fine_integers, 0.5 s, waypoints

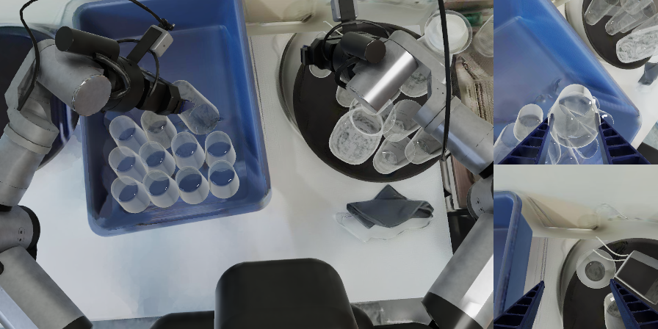R 589 -178 200, 59 20 -78, 13 -98 -15, 80. L 477 112 254, 18 -52 -83, -58 -74 34, 52. Camera 120 12 1269, 21 -1 -98, -7 -100 0
58873,-17773,20009,-28020,-1194,-9427,8047,47746,11153,25432,25153,-7576,4594,5151

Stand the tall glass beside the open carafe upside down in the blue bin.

59497,-19980,15183,-29768,-551,-9419,7986,50037,10915,24620,27276,-10762,5726,1014
